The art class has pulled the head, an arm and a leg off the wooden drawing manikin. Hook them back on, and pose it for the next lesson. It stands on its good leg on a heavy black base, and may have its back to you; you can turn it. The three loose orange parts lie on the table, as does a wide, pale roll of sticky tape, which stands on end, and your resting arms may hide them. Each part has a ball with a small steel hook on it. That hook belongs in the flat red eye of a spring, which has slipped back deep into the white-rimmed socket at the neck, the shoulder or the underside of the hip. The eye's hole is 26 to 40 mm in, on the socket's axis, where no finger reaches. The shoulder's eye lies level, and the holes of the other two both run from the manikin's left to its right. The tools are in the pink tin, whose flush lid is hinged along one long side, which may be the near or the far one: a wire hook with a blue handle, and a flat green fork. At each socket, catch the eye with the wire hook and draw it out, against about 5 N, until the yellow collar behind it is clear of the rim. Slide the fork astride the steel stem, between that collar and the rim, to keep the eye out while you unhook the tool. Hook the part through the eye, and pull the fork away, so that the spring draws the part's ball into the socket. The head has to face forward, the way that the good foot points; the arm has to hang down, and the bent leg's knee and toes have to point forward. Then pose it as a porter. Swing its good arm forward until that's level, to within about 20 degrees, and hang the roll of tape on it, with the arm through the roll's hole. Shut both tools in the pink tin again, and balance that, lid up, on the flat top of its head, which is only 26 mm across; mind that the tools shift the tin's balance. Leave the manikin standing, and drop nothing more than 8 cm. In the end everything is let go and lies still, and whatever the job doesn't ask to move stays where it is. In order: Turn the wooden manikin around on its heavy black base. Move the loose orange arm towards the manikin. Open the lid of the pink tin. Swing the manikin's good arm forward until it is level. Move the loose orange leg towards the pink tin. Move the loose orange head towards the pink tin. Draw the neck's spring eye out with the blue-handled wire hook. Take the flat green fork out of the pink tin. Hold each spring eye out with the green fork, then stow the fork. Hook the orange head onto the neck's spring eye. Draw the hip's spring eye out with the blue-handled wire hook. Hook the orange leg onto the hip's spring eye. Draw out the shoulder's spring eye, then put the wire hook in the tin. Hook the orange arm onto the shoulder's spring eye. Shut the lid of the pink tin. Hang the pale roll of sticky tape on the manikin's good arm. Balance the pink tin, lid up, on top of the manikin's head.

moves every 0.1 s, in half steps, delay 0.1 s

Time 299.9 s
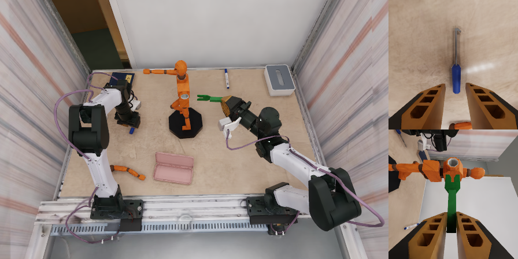C560 R521666374427497569501400496013 L424728382500600502598501478034

L503532492
L503532492498502502500
L505528494
L504522496
L504516498
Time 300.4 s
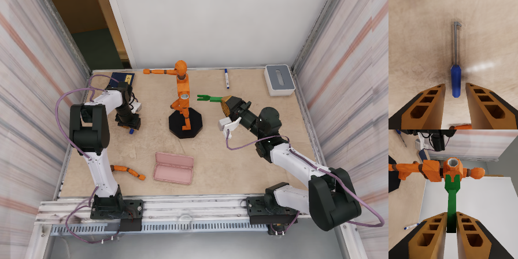C560 R521666374427497569501400496013 L424731381500600500598500478034

L504514498
L504514498
L504514498
L502512498
L500510498
L500506500
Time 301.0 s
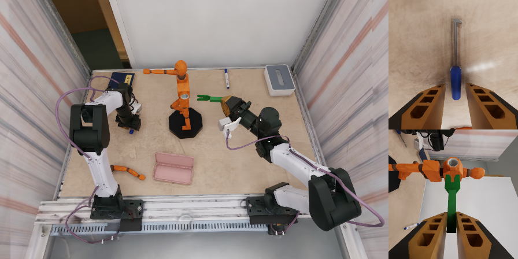C560 R521666374427497569501400496013 L424733380500600501598500478034

hold
hold
hold
hold
hold
L500500498498500500467
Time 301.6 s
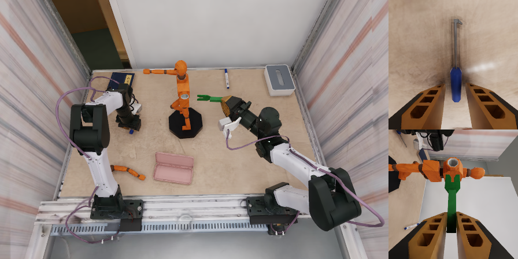C560 R521666374427497569501400496013 L424733381500600501598501478034

L500500498498500500467
L500500498500500500486
L500500500500500500486
L500500500500500500486
L505474488494500497490
L510450477491500493490
L533428471490498479490
L553410475493494465490
